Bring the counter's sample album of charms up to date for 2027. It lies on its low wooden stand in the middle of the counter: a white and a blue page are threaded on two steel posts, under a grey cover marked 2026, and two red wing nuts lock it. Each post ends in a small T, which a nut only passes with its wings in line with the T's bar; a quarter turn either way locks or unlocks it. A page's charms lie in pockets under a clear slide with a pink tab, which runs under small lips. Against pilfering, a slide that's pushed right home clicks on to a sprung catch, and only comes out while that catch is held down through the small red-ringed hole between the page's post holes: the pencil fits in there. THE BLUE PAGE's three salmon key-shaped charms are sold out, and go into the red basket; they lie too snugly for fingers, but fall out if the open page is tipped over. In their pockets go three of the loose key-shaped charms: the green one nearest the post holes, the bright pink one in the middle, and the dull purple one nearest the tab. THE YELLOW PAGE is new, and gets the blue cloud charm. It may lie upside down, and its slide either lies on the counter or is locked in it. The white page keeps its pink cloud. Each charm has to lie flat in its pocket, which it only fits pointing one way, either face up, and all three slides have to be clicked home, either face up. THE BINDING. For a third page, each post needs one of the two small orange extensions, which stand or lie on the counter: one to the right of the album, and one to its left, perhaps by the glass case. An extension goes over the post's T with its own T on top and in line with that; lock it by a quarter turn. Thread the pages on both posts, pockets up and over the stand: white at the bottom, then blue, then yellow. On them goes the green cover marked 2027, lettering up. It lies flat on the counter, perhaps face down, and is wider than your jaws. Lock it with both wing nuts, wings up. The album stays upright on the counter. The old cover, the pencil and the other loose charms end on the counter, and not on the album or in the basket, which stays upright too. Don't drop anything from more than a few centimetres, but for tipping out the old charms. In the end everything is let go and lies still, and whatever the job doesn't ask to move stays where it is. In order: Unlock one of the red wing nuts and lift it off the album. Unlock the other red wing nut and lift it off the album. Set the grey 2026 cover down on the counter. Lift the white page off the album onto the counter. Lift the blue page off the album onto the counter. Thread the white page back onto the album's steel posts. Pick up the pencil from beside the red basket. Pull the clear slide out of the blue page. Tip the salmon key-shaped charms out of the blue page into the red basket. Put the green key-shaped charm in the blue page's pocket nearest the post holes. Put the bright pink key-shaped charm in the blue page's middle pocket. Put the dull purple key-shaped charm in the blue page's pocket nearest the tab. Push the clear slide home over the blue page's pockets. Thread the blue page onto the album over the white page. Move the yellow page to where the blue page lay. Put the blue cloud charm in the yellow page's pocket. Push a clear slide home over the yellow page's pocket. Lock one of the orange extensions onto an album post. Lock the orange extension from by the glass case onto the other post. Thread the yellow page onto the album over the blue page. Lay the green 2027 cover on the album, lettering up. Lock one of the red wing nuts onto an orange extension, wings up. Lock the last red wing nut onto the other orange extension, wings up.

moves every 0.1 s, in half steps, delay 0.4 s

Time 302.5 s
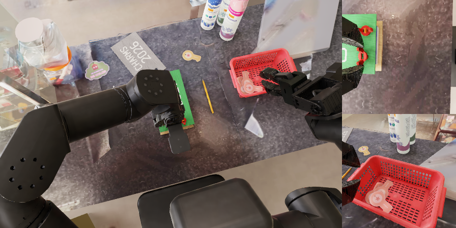C575 R579701334465577554542564436023e650678233 L502714298500600501404500472033e444604255

L504492491527504509490
L500494490521504507490
L501498494511502505490
L501500494e495506503
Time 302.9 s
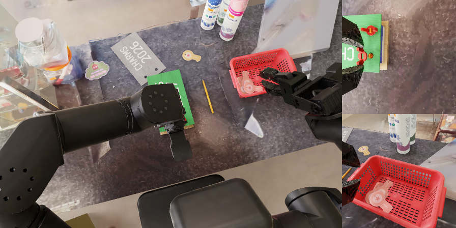C575 R579701334465577554542564436023e650678233 L502711300495599515404500471034e443601252

Le491508504
L503502497
hold
hold
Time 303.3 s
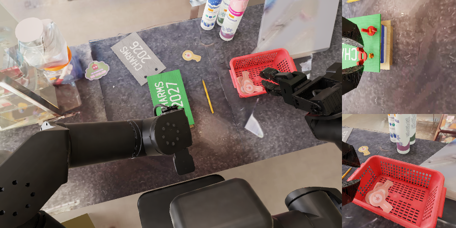C575 R579701334465577554542564436023e650678233 L502710299491596528404499473034e445597249

L504506493
L505512487500504498490
L505514487
L500514492
L499510498e492516508
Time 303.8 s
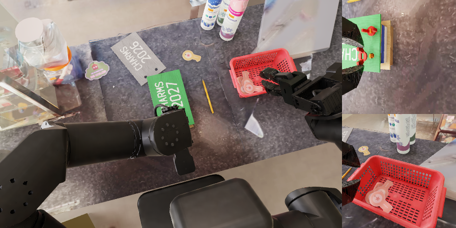C575 R579701334465577554542564436023e650678233 L502710299491596528404499472034e444598250

L499506498e490514506
L501502496
hold
hold
